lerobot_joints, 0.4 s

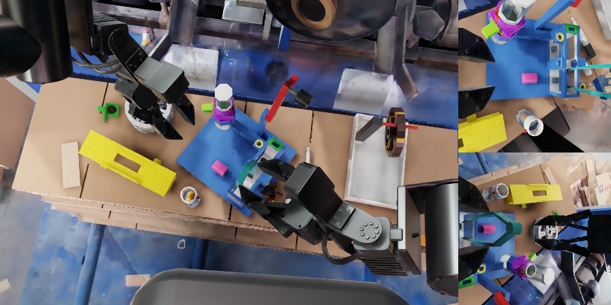R joints 98 -117 -64 -146 -72 21 -29, 278 -1 99, 37 65 -67, 88 -48 2, 45. L joints 81 128 54 -100 30 -1 -52, 372 153 37, -22 -41 -88, -88 48 0, 32. Camera 148 24 773, 25 4 -97, 16 -99 0
{"right_j1.pos": 98.0, "right_j2.pos": -117.4, "right_j3.pos": -63.5, "right_j4.pos": -145.8, "right_j5.pos": -71.5, "right_j6.pos": 21.4, "right_j7.pos": -28.9, "right_grip.pos": 43, "left_j1.pos": 80.8, "left_j2.pos": 127.6, "left_j3.pos": 54.0, "left_j4.pos": -99.6, "left_j5.pos": 30.1, "left_j6.pos": -1.1, "left_j7.pos": -52.4, "left_grip.pos": 31}

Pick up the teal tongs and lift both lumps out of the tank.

{"right_j1.pos": 103.5, "right_j2.pos": -120.2, "right_j3.pos": -60.7, "right_j4.pos": -139.9, "right_j5.pos": -65.2, "right_j6.pos": 17.4, "right_j7.pos": -28.0, "right_grip.pos": 39, "left_j1.pos": 80.8, "left_j2.pos": 127.6, "left_j3.pos": 54.0, "left_j4.pos": -99.6, "left_j5.pos": 30.1, "left_j6.pos": -1.1, "left_j7.pos": -52.4, "left_grip.pos": 32}
